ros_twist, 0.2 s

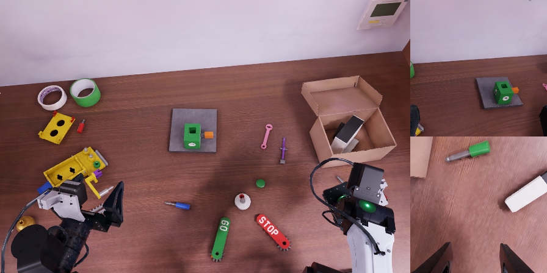R 198 -349 104, 35 -21 -91, -91 -29 -28, 39. L 245 216 287, 93 -34 -17, -32 -94 13, 94. Camera -1 1 919, 47 -3 -88, -9 -100 -2

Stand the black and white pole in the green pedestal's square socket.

right_twist: {linear: {x: -0.045, y: -0.079, z: -0.036}, angular: {x: 0.59, y: 0.42, z: -1.03}}
right_gripper: {position: 0.038}
left_twist: {linear: {x: 0.002, y: -0.001, z: -0.002}, angular: {x: -0.02, y: 0.00, z: 0.00}}
left_gripper: {position: 0.094}
